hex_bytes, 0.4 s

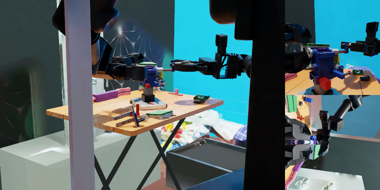R 122 159 1380, -96 -5 -28, -27 -14 95, 11. L -8 160 1394, 50 2 87, -3 100 0, 20. Camera 311, 0 20 98, 100 0 0

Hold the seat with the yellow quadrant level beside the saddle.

80D7FE8278027EA7F7FFF8047FF801800800800FFF
